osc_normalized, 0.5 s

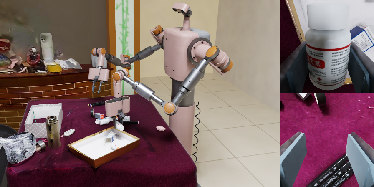R 544 -271 137, 29 39 -88, 82 -58 1, 40. L 526 226 92, 0 0 -100, 97 24 0, 35. Camera 945 1739 857, -32 -88 -34, -94 34 0

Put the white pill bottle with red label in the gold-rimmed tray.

[0.000, 0.000, 0.000, 0.000, 0.000, 0.000, -0.03, 0.030, 0.354, -0.276, 0.004, 0.008, 0.204, 0.23]
